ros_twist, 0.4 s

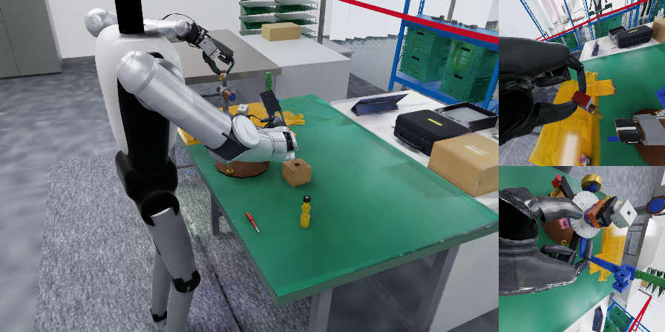R 431 -37 184, -44 84 -31, 89 46 1, 39, tips 75 130 70, 41 139 146, 26 99 68, 2 107 72, -20 113 68. L 418 245 288, 1 -27 -96, -85 51 -15, 17, tips 47 -127 82, 7 -125 144, -8 -97 68, -29 -99 69, -49 -97 67. Camera -161 -1176 768, 38 77 -51, 90 -44 0

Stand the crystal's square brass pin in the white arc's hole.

right_twist: {linear: {x: 0.000, y: 0.000, z: 0.000}, angular: {x: 0.00, y: 0.00, z: 0.00}}
right_gripper: {position: 0.038}
right_thumb: {thumb_x: 0.000, thumb_y: 0.000, thumb_z: 0.000}
right_index: {index_x: 0.000, index_y: 0.000, index_z: 0.000}
right_middle: {middle_x: 0.000, middle_y: 0.000, middle_z: 0.000}
right_ring: {ring_x: 0.000, ring_y: 0.000, ring_z: 0.000}
right_little: {little_x: 0.000, little_y: 0.000, little_z: 0.000}
left_twist: {linear: {x: 0.003, y: -0.086, z: 0.046}, angular: {x: 0.17, y: -0.23, z: -0.37}}
left_gripper: {position: 0.000}
left_thumb: {thumb_x: 0.000, thumb_y: 0.000, thumb_z: 0.000}
left_index: {index_x: 0.000, index_y: 0.000, index_z: 0.000}
left_middle: {middle_x: 0.000, middle_y: 0.000, middle_z: 0.000}
left_ring: {ring_x: 0.000, ring_y: 0.000, ring_z: 0.000}
left_little: {little_x: 0.000, little_y: 0.000, little_z: 0.000}
